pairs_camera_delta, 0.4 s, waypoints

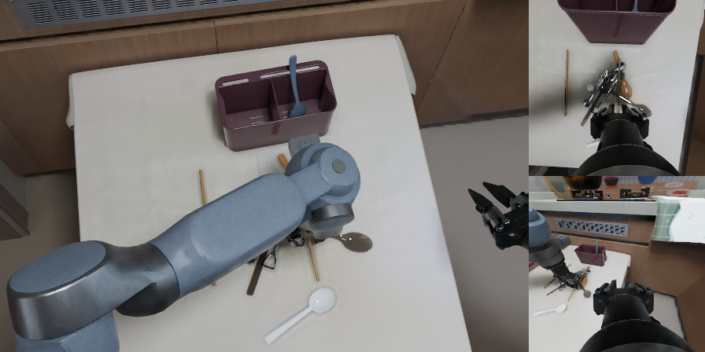R 312 21 1035, -33 -43 84, 90 -40 16, 22. L 72 108 1175, 0 35 94, 98 -19 7, 22. Camera 1154, 0 -35 -94

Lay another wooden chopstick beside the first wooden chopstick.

R: position x=+0 y=+0 z=+0 rotation rx=+0.3 ry=+0.0 rz=-0.1 grip=-1 | L: position x=+1 y=+1 z=+0 rotation rx=+0.3 ry=-0.4 rz=-0.2 grip=-22
